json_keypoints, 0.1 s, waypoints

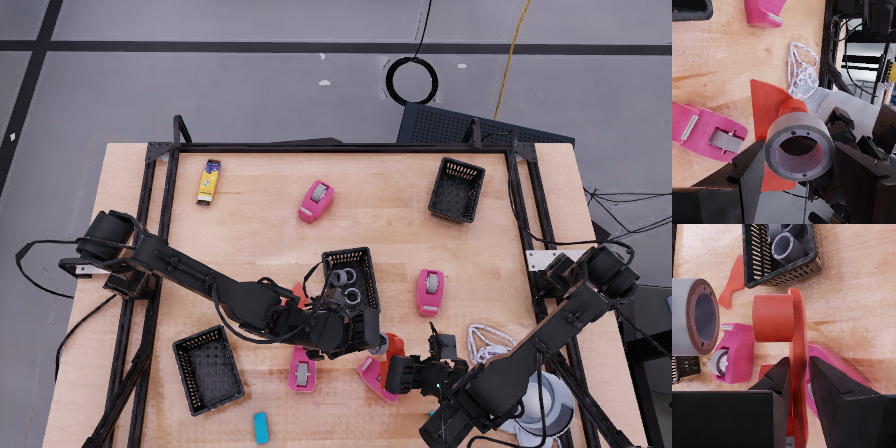R -183 -89 126, 42 53 -74, 5 -82 -57, 9. L -153 -31 174, -5 -81 -58, 2 -58 81, 41. Camera -302 61 1060, 40 -3 -92, -1 -100 3
{"right": {"points": [-232.7, -153.1, 214.2, -183.5, -77.1, 134.1, -182.1, -101.3, 117.4]}, "left": {"points": [-147.6, 66.8, 243.4, -152.8, -48.5, 198.4, -154.1, -12.6, 148.6]}}

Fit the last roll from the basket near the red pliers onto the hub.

{"right": {"points": [-232.5, -153.5, 214.1, -183.2, -81.3, 131.3, -182.2, -97.8, 120.0]}, "left": {"points": [-148.2, 63.1, 239.6, -153.3, -40.3, 178.1, -153.7, -28.6, 161.8]}}
